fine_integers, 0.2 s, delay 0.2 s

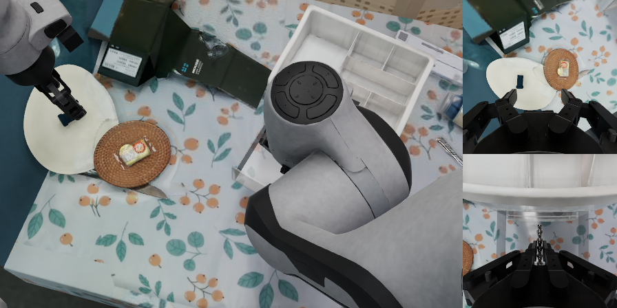R 456 4 153, 24 -4 -97, -19 -98 0, 10. L 447 409 171, 15 -9 -98, -52 -85 0, 80. Camera 111 6 862, 42 14 -90, 31 -95 0
45616,399,15314,30819,-2965,3812,1049,44725,40905,17120,29705,-8389,2611,7975

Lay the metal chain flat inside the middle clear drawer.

45987,709,15342,30817,-2832,3968,21,44724,40900,17119,29690,-8388,2609,7935
